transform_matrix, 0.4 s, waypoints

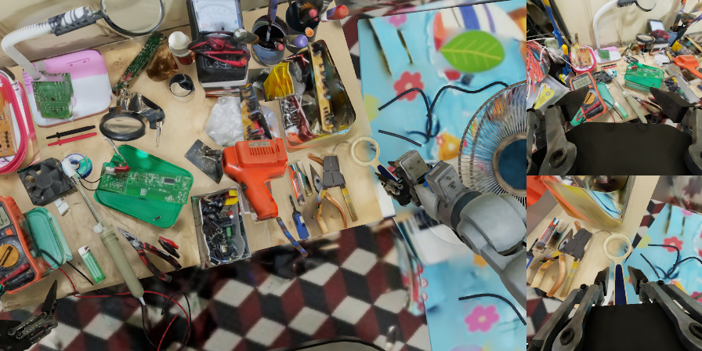R 362 -329 32, 49 25 -84, 46 -89 0, 36. L 294 334 246, 77 -22 -60, -27 -96 0, 101. Camera 259 -48 1059, 14 -3 -99, -22 -98 0
right matrix: 0.740 0.462 0.488 0.362 0.388 -0.887 0.251 -0.329 0.549 0.003 -0.836 0.032; gripper: 0.036
left matrix: 0.577 -0.266 0.772 0.294 -0.156 -0.964 -0.215 0.334 0.802 0.004 -0.598 0.246; gripper: 0.101

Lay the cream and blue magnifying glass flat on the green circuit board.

right matrix: 0.739 0.463 0.490 0.366 0.387 -0.887 0.253 -0.328 0.552 0.003 -0.834 0.018; gripper: 0.034
